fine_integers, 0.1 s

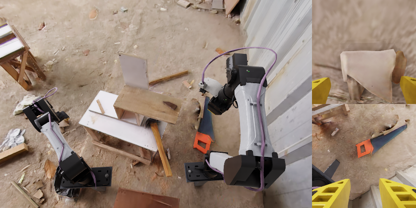R 199 -277 510, 24 7 -97, 74 -66 13, 35. L 397 580 20, 3 3 -100, 70 -71 0, 84. Camera -174 -24 1132, 53 -3 -85, -5 -100 0
19915,-27725,51001,28094,12784,3852,3528,39691,58009,2032,-28876,-11841,-655,8447

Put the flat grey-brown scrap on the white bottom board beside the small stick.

19917,-27706,51006,28086,12805,3882,3489,40231,58470,1263,-28872,-11756,-896,8482
